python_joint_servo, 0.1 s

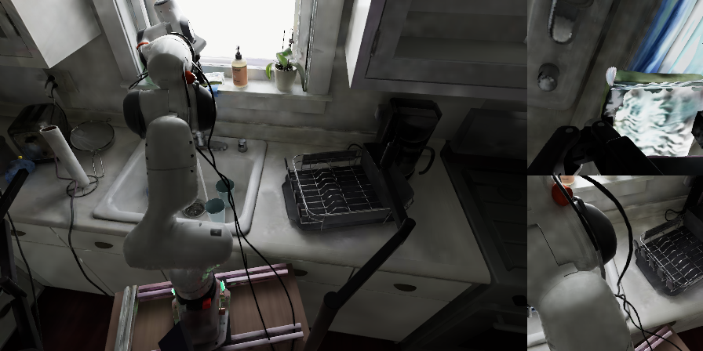R joints -7 34 8 -62 -20 108 91, 776 -81 505, 20 -24 -95, 98 9 18, 63. Camera -383 -137 1094, 69 -12 -72, -17 -98 0
arm.servo_j([-0.122, 0.597, 0.143, -1.081, -0.344, 1.878, 1.580])
arm.gripper.move(0.063)

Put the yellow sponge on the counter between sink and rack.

arm.servo_j([-0.122, 0.600, 0.143, -1.070, -0.344, 1.880, 1.580])
arm.gripper.move(0.023)
